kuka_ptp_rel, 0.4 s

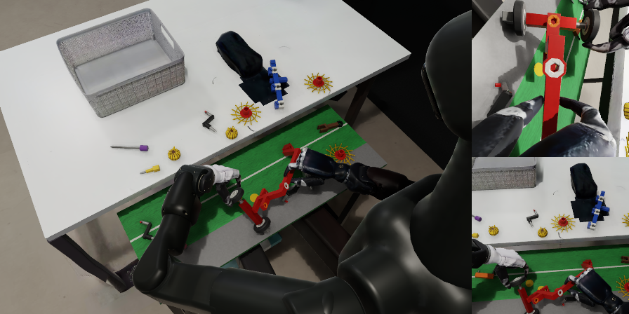R joints -12 -20 36 11 -60 -15 -22, 373 -30 -29, 32 72 -61, 59 35 72, 16, tips 1 92 166, -1 129 182, -14 93 121, -32 100 124, -51 106 119. L joints -44 39 -51 8 22 -9 -45, 393 132 -26, -40 -8 -91, 62 -76 -21, 55, tips -4 88 165, -5 160 169, 12 111 112, 28 109 113, 48 110 110. Camera -14 345 882, 48 -26 -84, -47 -88 0

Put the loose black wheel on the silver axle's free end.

R: PTP_REL {A1 -0.01, A2 -0.03, A3 0.06, A4 -0.23, A5 -0.10, A6 0.06, A7 0.33}
R: GRIP(0.0)
R: SET_index({index_x 0.0, index_y 1.0, index_z 0.3})
L: PTP_REL {A1 -0.17, A2 0.67, A3 -2.42, A4 -1.12, A5 -0.19, A6 1.74, A7 2.27}
L: GRIP(10.0)
